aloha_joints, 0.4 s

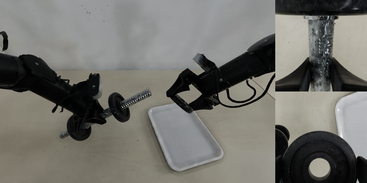R joints 2 94 -56 54 61 -27, 307 -145 171, 9 67 -73, 2 -74 -68, 95. L joints -18 93 -49 -45 40 98, 282 103 124, 13 -51 -85, -99 -13 -7, 24. Camera 16 -12 471, 74 0 -67, -1 -100 -1
[-0.321, 1.618, -0.859, -0.782, 0.700, 1.704, 0.24, 0.030, 1.636, -0.979, 0.938, 1.063, -0.480, 0.96]

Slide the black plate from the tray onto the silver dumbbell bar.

[-0.321, 1.618, -0.859, -0.782, 0.700, 1.704, 0.00, 0.042, 1.560, -0.932, 1.144, 1.079, -0.125, 0.55]
